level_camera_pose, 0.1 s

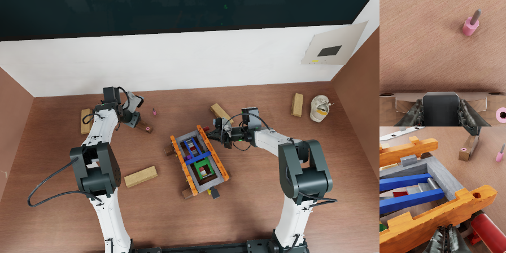R 76 761 374, -93 35 10, 11 0 99, 0. L -252 800 489, 23 87 44, 89 1 -46, 26. Camera 865, -1 88 48, 100 1 0
R519690343407535510511500599000 L437700372523587544589501454026

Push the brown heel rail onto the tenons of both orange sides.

L438693372522587545590500456000
